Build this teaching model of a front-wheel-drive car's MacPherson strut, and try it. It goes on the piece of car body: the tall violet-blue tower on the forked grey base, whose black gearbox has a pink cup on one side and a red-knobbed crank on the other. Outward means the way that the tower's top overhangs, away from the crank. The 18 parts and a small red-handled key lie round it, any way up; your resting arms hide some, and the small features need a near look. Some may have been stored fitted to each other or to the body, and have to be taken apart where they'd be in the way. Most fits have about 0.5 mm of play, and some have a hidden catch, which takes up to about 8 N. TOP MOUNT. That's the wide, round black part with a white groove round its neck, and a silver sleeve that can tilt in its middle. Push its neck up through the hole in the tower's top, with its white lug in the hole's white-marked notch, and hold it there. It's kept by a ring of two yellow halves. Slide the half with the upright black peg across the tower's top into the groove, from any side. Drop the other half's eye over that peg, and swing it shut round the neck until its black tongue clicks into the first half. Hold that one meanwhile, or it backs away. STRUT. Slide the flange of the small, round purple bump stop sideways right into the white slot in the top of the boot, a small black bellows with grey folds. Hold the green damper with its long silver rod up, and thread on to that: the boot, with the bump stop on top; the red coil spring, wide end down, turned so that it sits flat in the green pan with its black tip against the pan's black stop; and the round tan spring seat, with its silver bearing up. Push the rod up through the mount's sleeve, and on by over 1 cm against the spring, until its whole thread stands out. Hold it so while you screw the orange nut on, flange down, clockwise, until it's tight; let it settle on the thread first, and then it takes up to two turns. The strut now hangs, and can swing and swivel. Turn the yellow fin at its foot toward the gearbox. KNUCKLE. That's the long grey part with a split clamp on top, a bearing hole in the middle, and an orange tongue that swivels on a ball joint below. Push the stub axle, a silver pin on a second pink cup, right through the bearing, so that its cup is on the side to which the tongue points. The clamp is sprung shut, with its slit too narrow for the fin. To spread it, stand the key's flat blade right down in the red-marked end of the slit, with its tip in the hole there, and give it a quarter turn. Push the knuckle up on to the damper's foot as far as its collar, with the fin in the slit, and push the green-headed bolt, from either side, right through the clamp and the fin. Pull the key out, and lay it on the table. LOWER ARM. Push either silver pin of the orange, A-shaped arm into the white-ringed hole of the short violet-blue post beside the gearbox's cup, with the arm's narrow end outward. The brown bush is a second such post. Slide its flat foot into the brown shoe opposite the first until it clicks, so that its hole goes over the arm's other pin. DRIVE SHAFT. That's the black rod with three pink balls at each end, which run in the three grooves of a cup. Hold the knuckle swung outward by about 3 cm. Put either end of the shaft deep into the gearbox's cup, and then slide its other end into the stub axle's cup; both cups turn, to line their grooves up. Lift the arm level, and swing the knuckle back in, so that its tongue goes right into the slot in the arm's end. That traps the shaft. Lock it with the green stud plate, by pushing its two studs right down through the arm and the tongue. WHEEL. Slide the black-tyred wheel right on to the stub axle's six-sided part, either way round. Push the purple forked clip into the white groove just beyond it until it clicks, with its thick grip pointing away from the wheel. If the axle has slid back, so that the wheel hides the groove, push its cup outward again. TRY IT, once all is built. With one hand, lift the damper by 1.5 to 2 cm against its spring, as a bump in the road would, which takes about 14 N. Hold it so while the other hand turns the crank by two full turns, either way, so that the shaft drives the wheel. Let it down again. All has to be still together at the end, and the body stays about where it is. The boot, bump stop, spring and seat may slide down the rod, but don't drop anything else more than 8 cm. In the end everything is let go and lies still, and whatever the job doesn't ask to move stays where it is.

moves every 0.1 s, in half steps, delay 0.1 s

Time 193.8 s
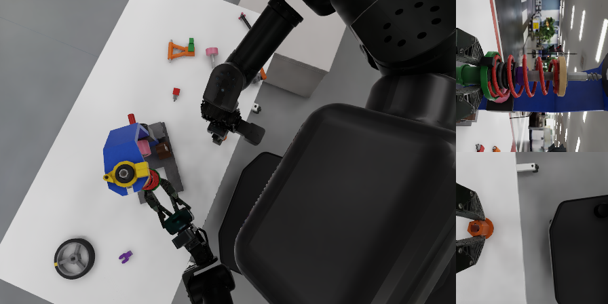C580 R495739306500600499455499411022e544620352 L441713266439500579579500561026e504655171

L496500497
hold
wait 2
R500486500
R500470500
